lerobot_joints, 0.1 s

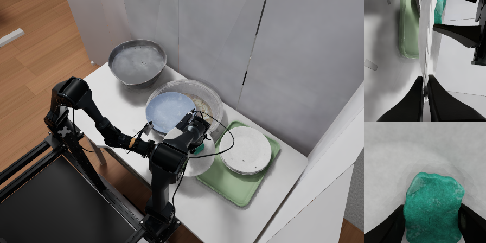R joints 12 95 -57 11 45 -87, 308 -198 117, 11 18 -98, 99 4 12, 56. L joints -71 119 -43 -14 -52 -80, 189 -136 117, 46 -82 -34, 11 -32 94, 5. Camera -173 -561 1198, 42 37 -83, 66 -75 0
{"right_j1.pos": 12.3, "right_j2.pos": 95.4, "right_j3.pos": -56.6, "right_j4.pos": 10.9, "right_j5.pos": 45.4, "right_j6.pos": -86.7, "right_grip.pos": 57, "left_j1.pos": -70.8, "left_j2.pos": 119.1, "left_j3.pos": -43.3, "left_j4.pos": -13.6, "left_j5.pos": -51.9, "left_j6.pos": -80.4, "left_grip.pos": 5}

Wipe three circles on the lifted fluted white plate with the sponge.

{"right_j1.pos": 13.1, "right_j2.pos": 91.4, "right_j3.pos": -55.9, "right_j4.pos": 10.4, "right_j5.pos": 48.3, "right_j6.pos": -85.2, "right_grip.pos": 40, "left_j1.pos": -70.7, "left_j2.pos": 119.1, "left_j3.pos": -43.2, "left_j4.pos": -13.8, "left_j5.pos": -51.6, "left_j6.pos": -80.2, "left_grip.pos": 0}
